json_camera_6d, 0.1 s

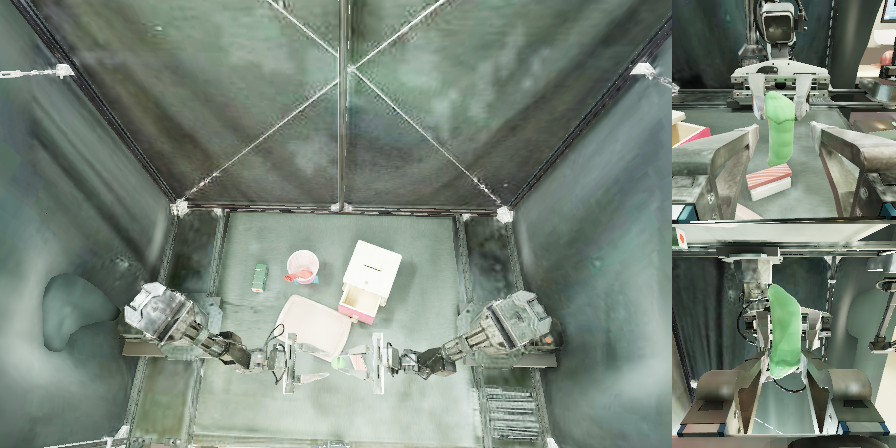R 18 368 1006, -100 -2 3, -3 90 -44, 29. L -28 370 1003, 100 3 0, -3 90 -44, 43. Camera 1237, 0 -44 -90
{"right": {"position": [0.018, 0.368, 1.006], "rotation": [0.017, 0.441, 0.898, -0.029, 0.897, -0.440], "gripper": 0.029}, "left": {"position": [-0.028, 0.370, 1.003], "rotation": [0.008, -0.437, -0.900, -0.026, 0.899, -0.437], "gripper": 0.043}}

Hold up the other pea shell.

{"right": {"position": [0.018, 0.368, 1.006], "rotation": [0.017, 0.441, 0.897, -0.030, 0.897, -0.440], "gripper": 0.012}, "left": {"position": [-0.018, 0.368, 1.005], "rotation": [0.012, -0.439, -0.899, -0.019, 0.898, -0.439], "gripper": 0.043}}
